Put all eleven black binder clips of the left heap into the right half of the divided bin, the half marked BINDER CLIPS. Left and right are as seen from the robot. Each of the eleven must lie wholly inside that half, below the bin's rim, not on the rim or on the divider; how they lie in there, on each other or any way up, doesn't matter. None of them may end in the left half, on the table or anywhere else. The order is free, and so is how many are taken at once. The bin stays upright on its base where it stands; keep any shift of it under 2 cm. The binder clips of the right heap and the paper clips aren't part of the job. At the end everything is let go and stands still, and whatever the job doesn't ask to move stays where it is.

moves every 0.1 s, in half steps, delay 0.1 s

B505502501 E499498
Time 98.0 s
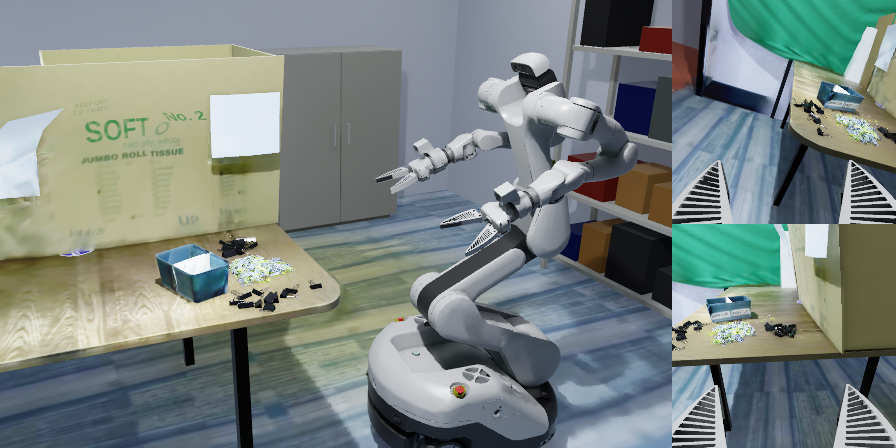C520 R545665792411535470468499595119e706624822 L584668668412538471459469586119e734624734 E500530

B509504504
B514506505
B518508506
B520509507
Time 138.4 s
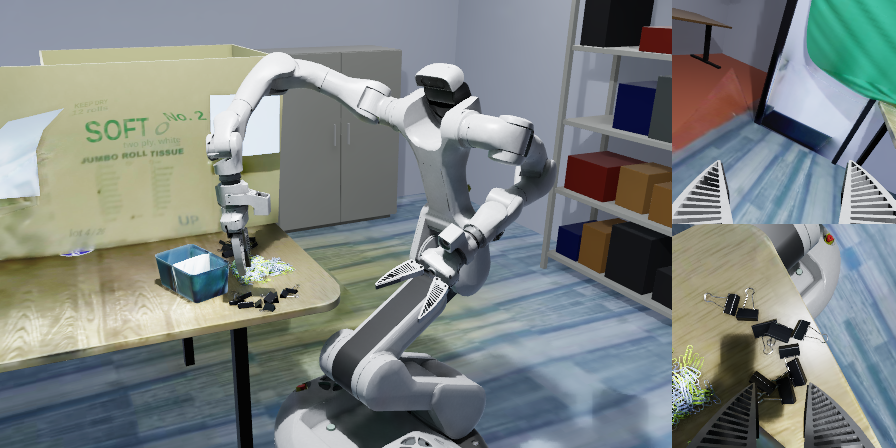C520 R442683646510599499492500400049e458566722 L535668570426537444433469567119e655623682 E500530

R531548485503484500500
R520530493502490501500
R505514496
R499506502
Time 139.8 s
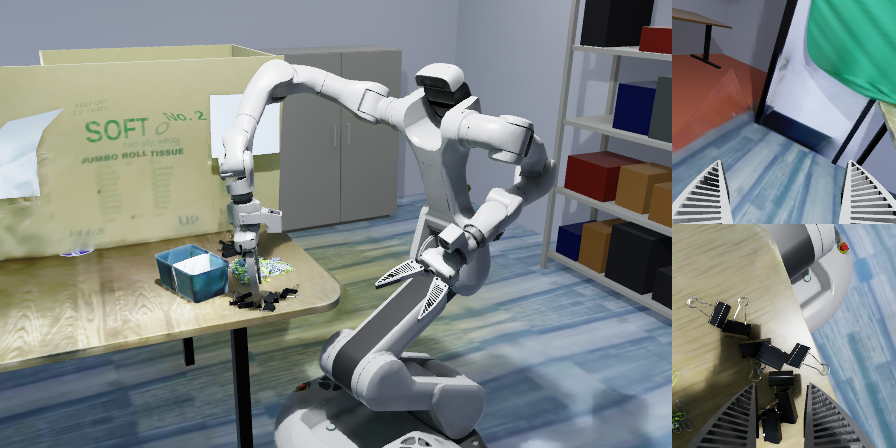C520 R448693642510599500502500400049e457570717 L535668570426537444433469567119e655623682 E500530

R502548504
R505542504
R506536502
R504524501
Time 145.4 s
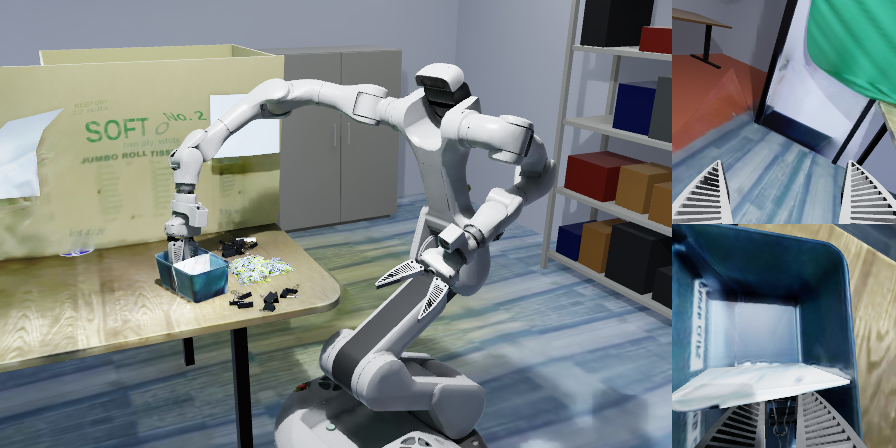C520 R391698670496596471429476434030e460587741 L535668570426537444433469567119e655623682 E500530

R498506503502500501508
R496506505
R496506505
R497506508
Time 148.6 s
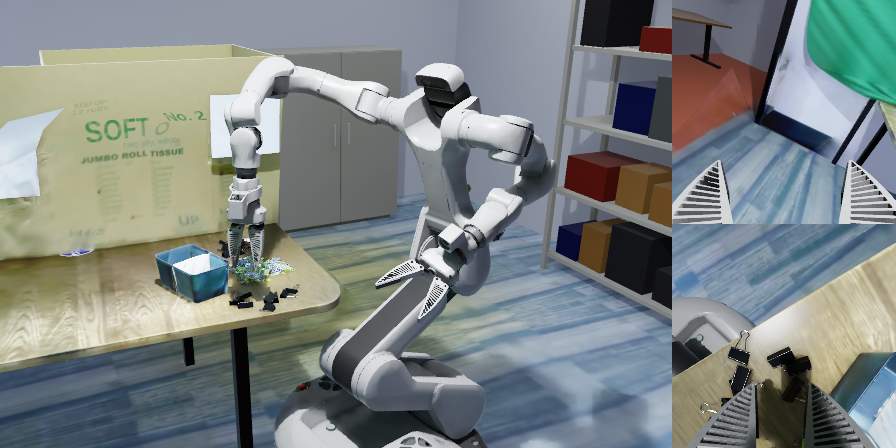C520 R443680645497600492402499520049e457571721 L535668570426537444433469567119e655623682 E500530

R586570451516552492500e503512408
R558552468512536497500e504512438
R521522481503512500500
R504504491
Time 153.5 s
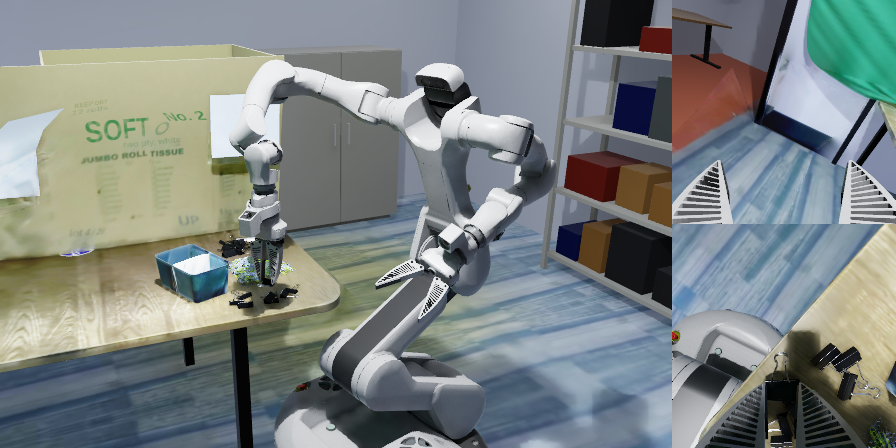C520 R455684638501600500410500545029e457571710 L535668570426537444433469567119e655623682 E500530

R420444550497468508490
R400444571497454510490
R392456582500446510490
R384484603503436512490
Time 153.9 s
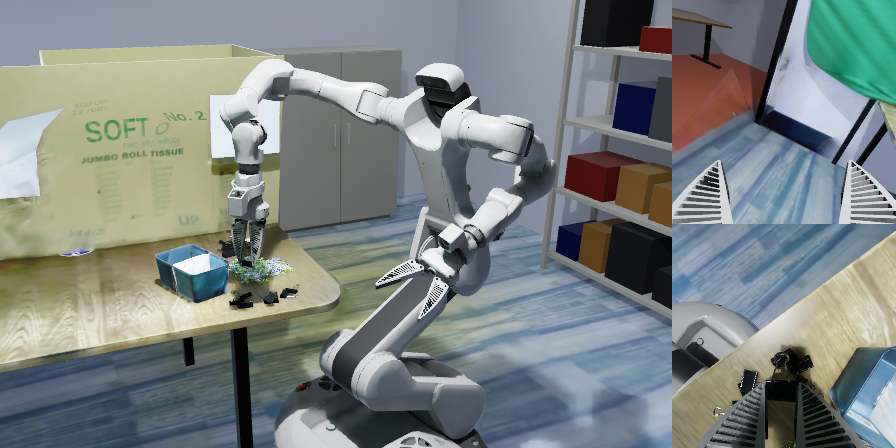C520 R441674645495600497403496522029e457571718 L535668570426537444433469567119e655623682 E500530

R359484610501422516490e522464628
R335480622500406520490e536462656
R321474634501388523490e549474676
R320474653505376524490e557498679
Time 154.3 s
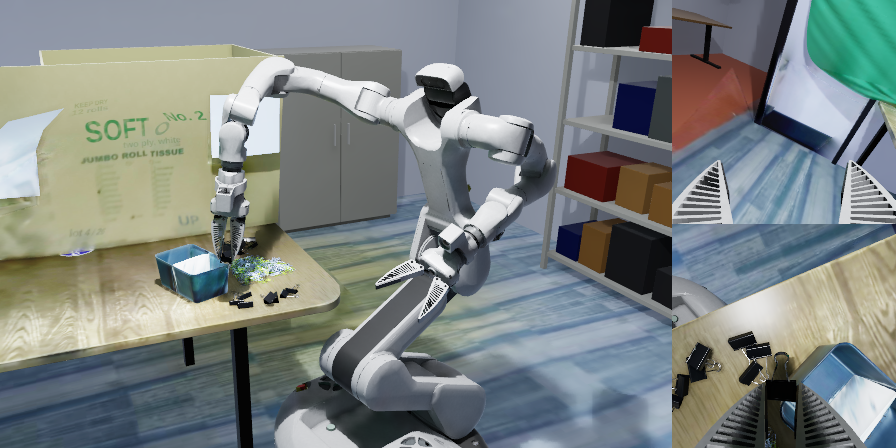C520 R423675654488599492401488501029e458571730 L535668570426537444433469567119e655623682 E500530

R326480677512368521490e559522668
R346498695520374520490e550538637
R362518709527388517490e539546599
R396558687529414511490e520548554
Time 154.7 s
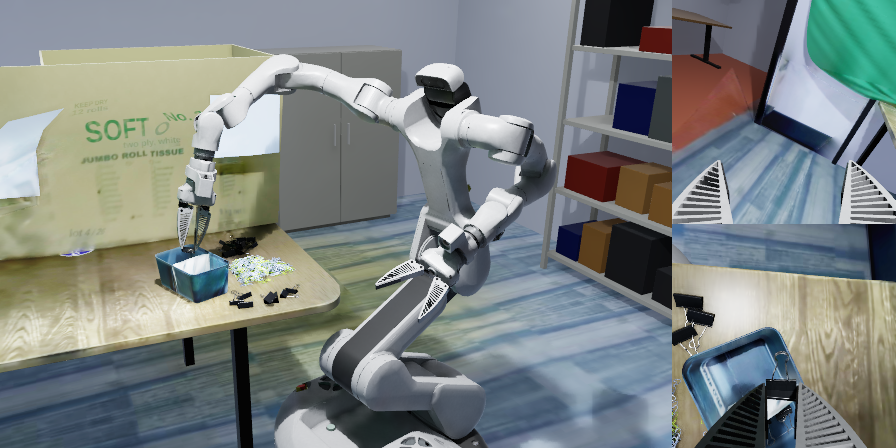C520 R397669662481596478412473461029e462572746 L535668570426537444433469567119e655623682 E500530

R422590652527440507490e502550517
R457624592519466501490e488554486
R487634528510488497490
R495610494
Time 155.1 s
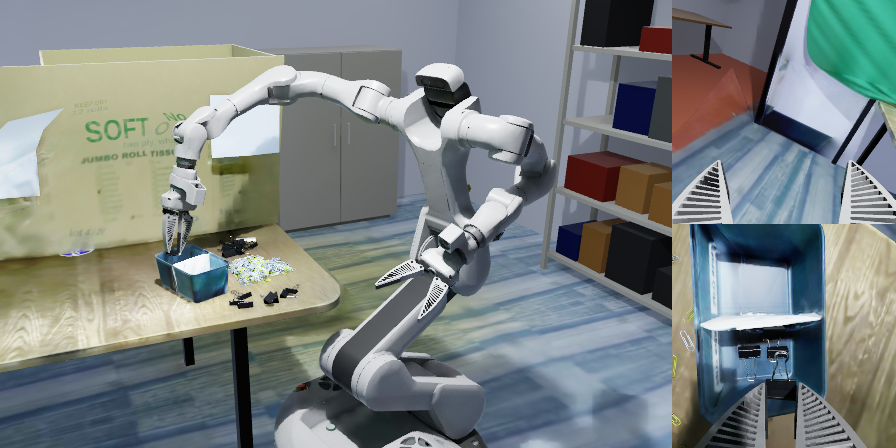C520 R382684681482597482430474433029e463580749 L535668570426538444433469567119e655623682 E500530

R499592494
R501562496
R504544498
R506524499501500498514
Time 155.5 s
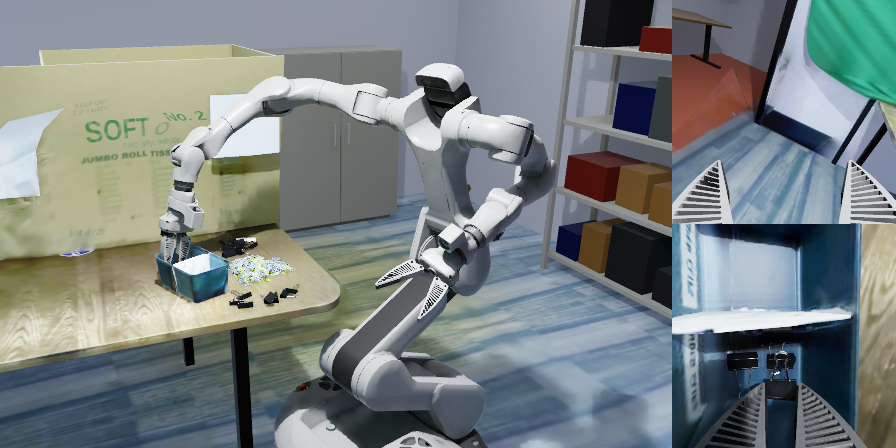C520 R380698680482597483431476432029e460586743 L535668570426537444433469567119e655623682 E500530

R506512502501500498510
R504506501501500498508
R504506501
R503506502
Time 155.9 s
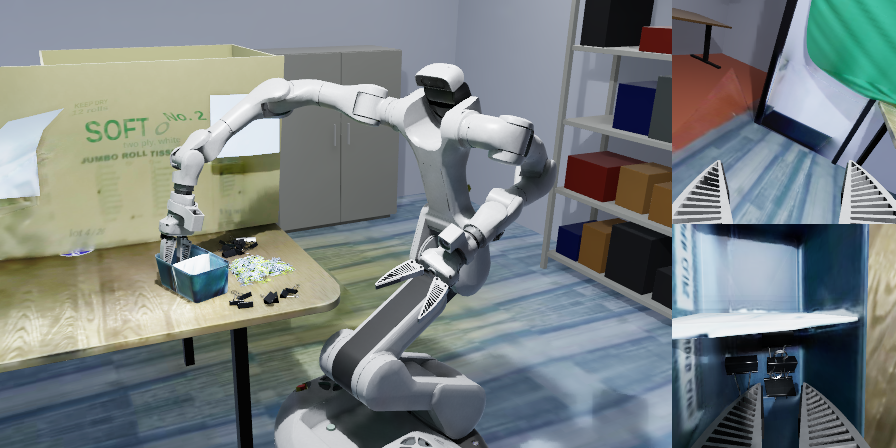C520 R380699679482597483431476432037e460587742 L535668570426537444433469567119e655623682 E500530

R505506504
R503504502
R503502502
hold
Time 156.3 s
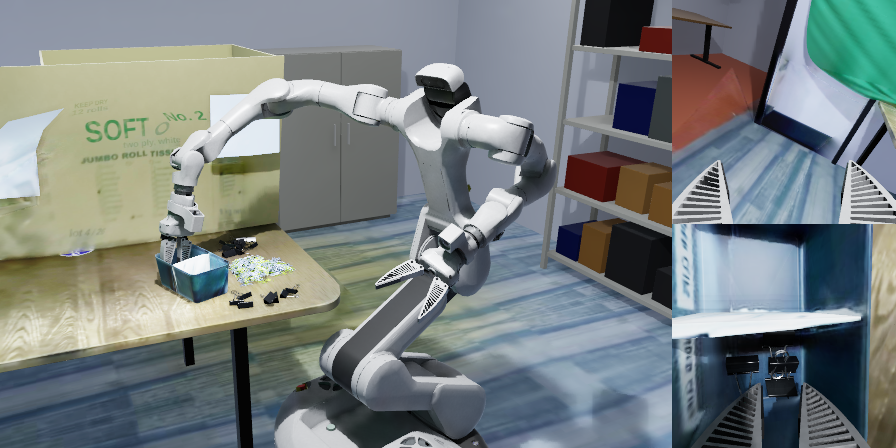C520 R381700680483597484431476432037e460587742 L535668570426537444433469567119e655623682 E500530

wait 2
R503486502
R506470505
R509428512
R510398520
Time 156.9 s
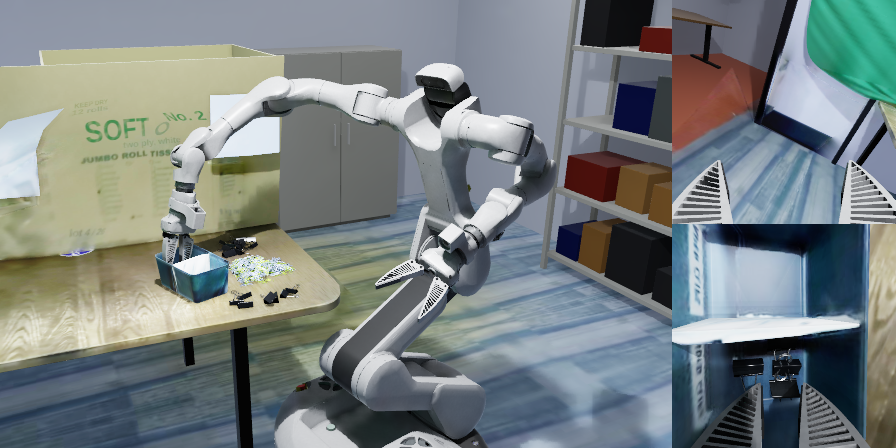C520 R383697680484597484431478432037e461585744 L535668570426537444433469567119e655623682 E500530

R509386514
R512390511e526478546
R541418488500500500500e519484534
R568448468501502496500
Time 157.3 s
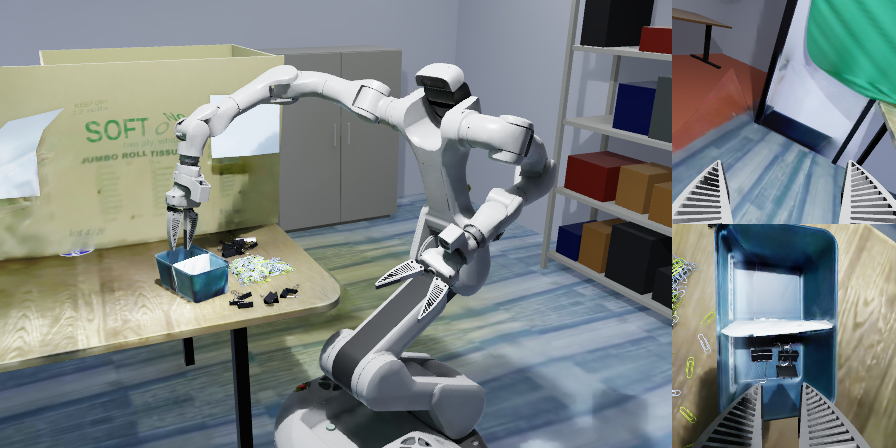C520 R388678682485598484431478431037e464579751 L535668570426537444433469567119e655623682 E500530

R595472449503502490505
R613486434504504485505
R621494430506504482507
R621496430509502482505
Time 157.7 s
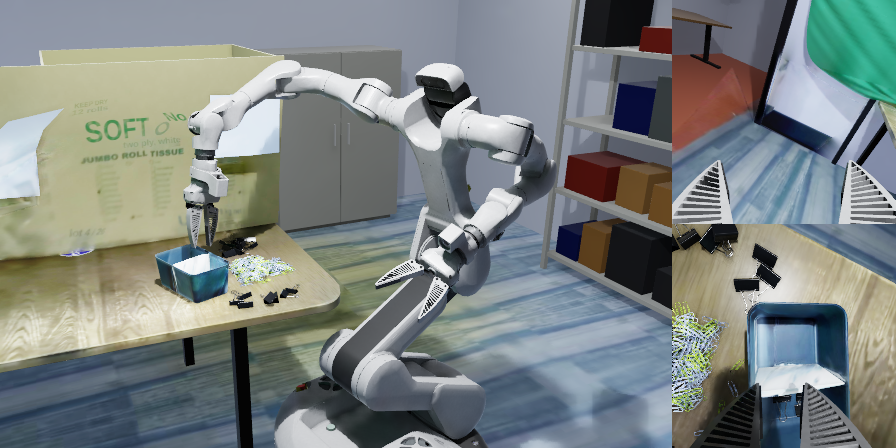C520 R408673672493599486428486433041e465575751 L535668570426538444433469567119e655623682 E500530

R610500439509502484506
R601508448508502486505
R576536462506502489505
R556564472504500491500
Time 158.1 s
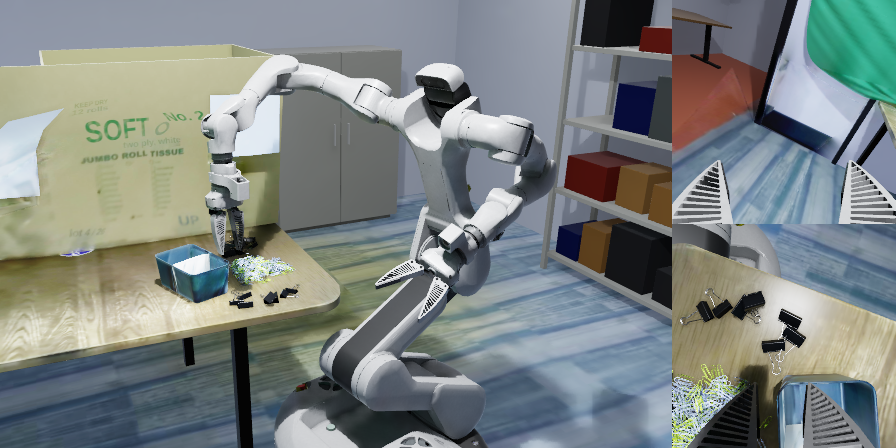C520 R429673660504599491426497433047e461571743 L535668570426538444433469567119e655623682 E500530

R532582487504500495500
R515584496
R503562502
R502540504
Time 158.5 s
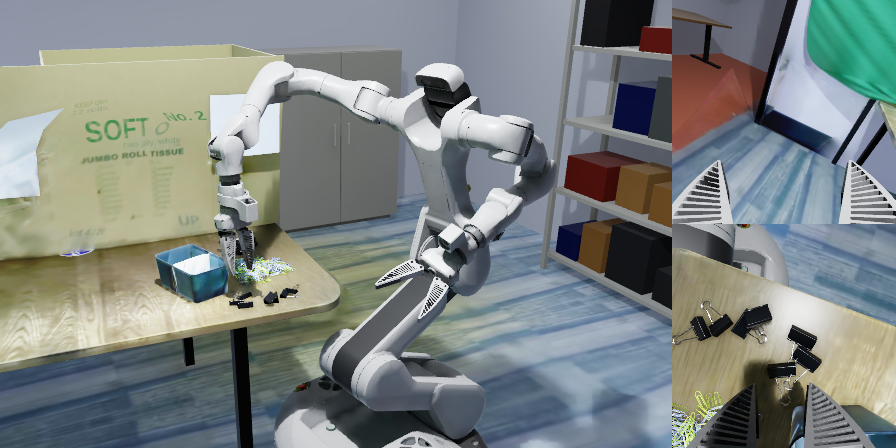C520 R435687657507599492426500433049e459575738 L535668570426538444433469567119e655623682 E500530

R499520502
R497508500
R497502500
hold
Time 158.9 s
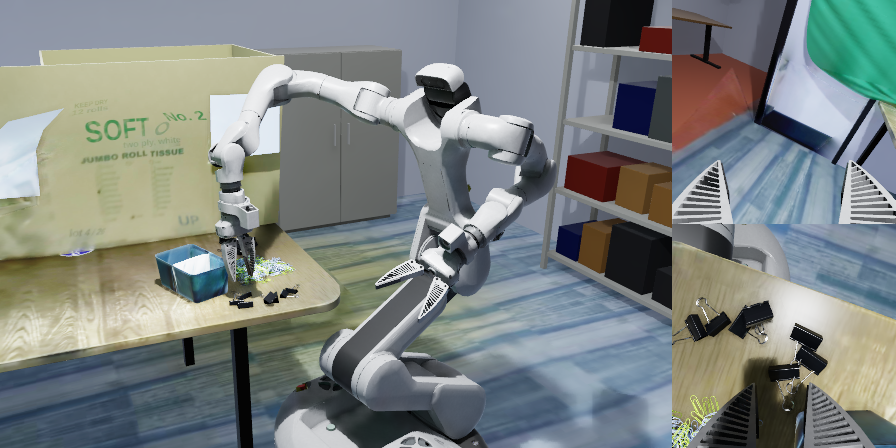C520 R436691657507599493426501433049e459577737 L535668570426538444433469567119e655623682 E500530

hold
R500516497500506500500
R502530497500510500500
R504542498500514500500
R504546498500514500500
R504542501503508500500
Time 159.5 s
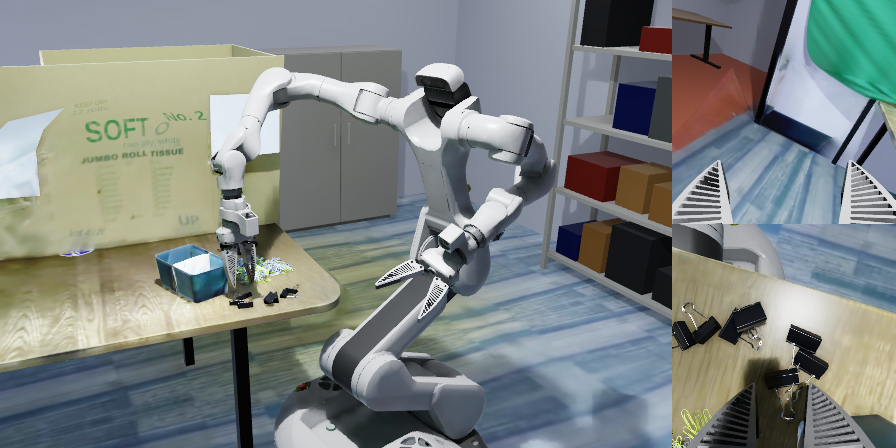C520 R436696656507599491421500438049e458579736 L535668570426538444433469567119e655623682 E500530

R502536501
R501524498
R501516498
R498506499499500502464
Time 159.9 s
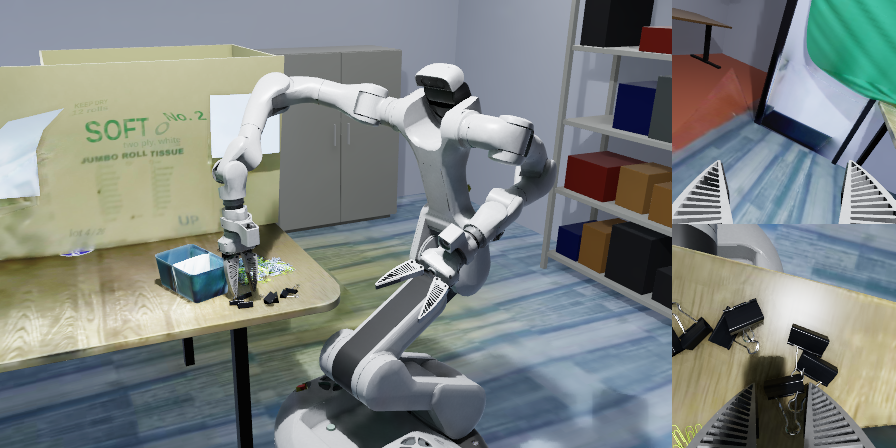C520 R437703656507599492420501440049e458582734 L535668570426538444433469567119e655623682 E500530

R497502500499500502464
R500500500500500500481
R499500502500500500485
R497500500500500500485
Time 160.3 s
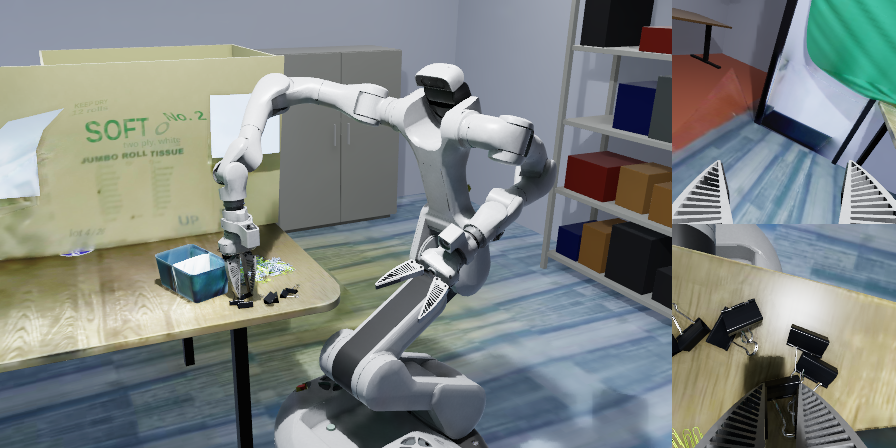C520 R437703656507599492420500440029e458583734 L535668570426538444433469567119e655623682 E500530

R498500499500500500485
R499492502
R500486503
R498466503
R495450504
R489432504e506484519
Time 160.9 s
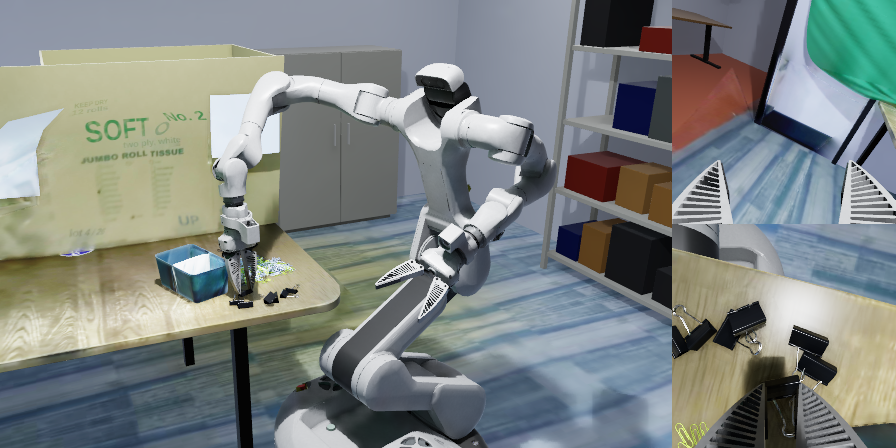C520 R437699656507599492420501440029e458581735 L535668570426538444433469567119e655623682 E500530

R488422506e508482523
R490440507
R490456503
R493474500
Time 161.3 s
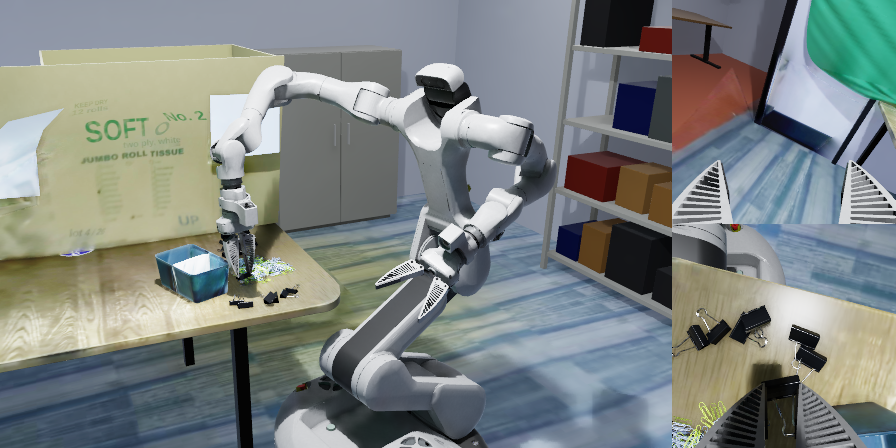C520 R437688657508599492420501440029e459578738 L535668570426538444433469567119e655623682 E500530

R493488500
R494496501
R494496501
R494496501
R494496501
R497498500
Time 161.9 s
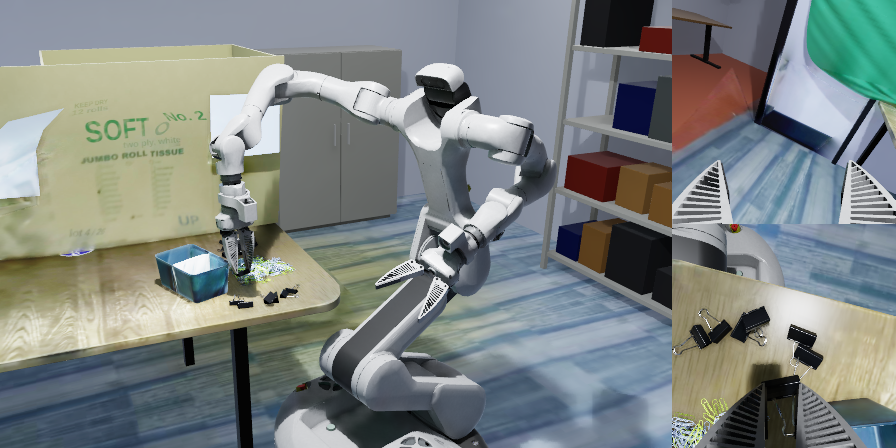C520 R436686657507599492420501440029e459577739 L535668570426538444433469567119e655623682 E500530

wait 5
R498484499
R498470499
R488438506
R479416512500498500490
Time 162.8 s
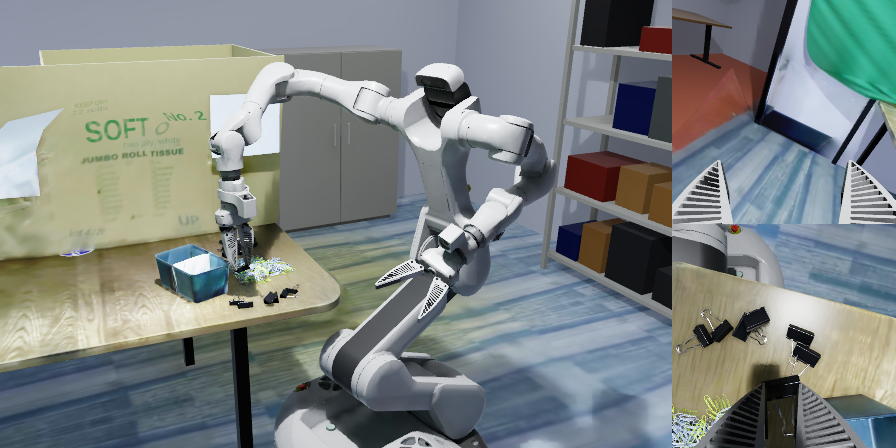C520 R436681658507599492420501440029e459575739 L535668570426538444433469567119e655623682 E500530

R449428522499494502490
R428454534499492502490
R403480550500492500490
R386494560498490499490
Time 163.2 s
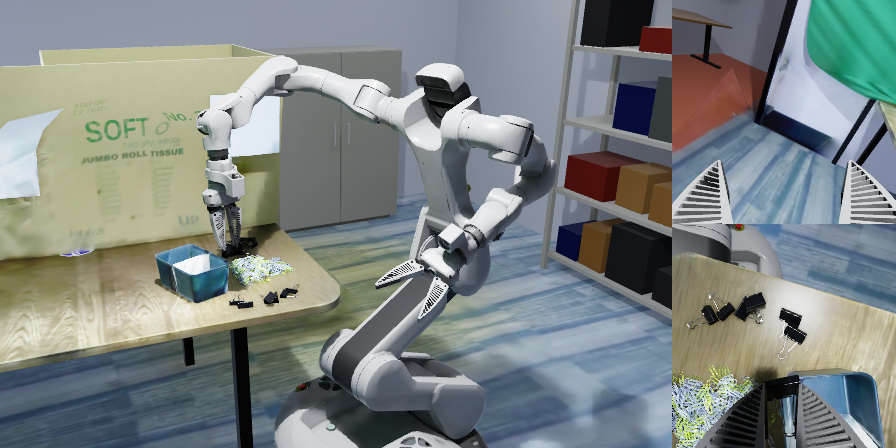C520 R425669663507600493423500437029e461572741 L535668570426538444433469567119e655623682 E500530

R384506566498490499490
R388508567501490498490e488518469
R407518555501490498490e485518456
R423526540501492498490
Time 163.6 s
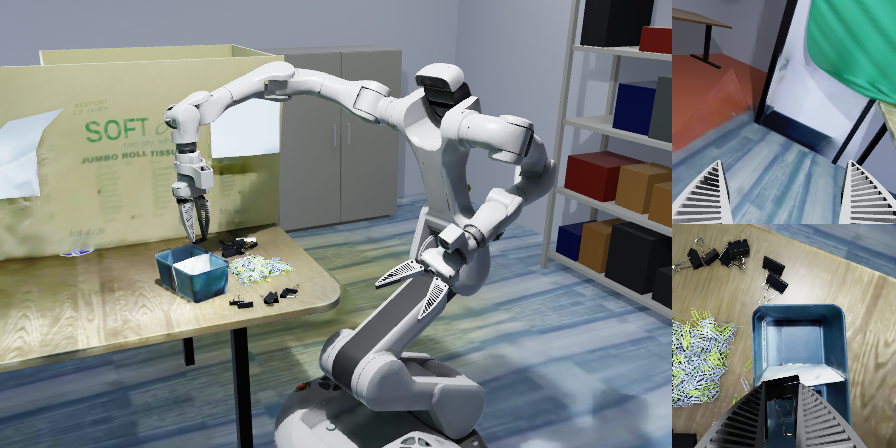C520 R401668675507599493427500432029e459576739 L535668570426538444433469567119e655623682 E500530

R460556520
R490582503
R510602490
R517610487
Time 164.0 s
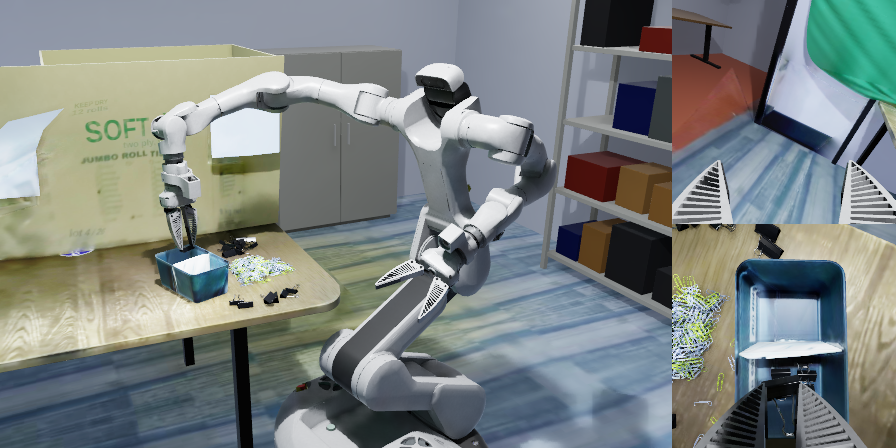C520 R393679679507600494429500430029e457582732 L535668570426538444433469567119e655623682 E500530

R517598490
R514582495
R511556496
R512538494
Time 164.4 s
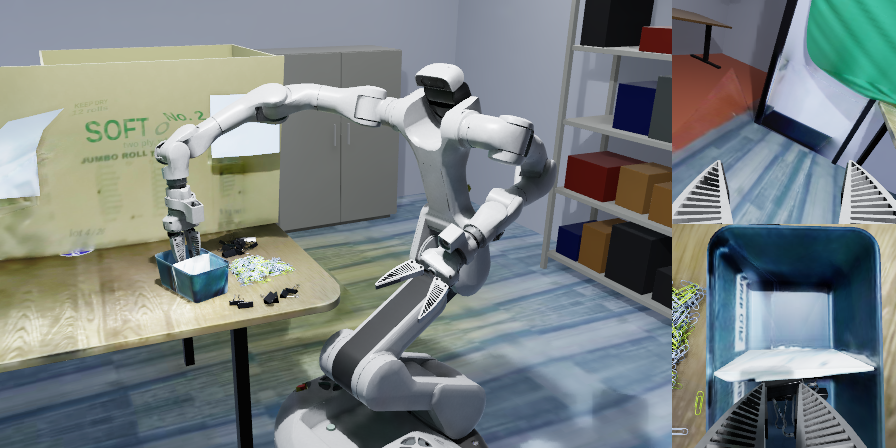C520 R394695678507600494429501430029e457589730 L535668570426538444433469567119e655623682 E500530

R508518493498500499514
R505508494498500499510e500494497
R504504495498500499508
R497496490
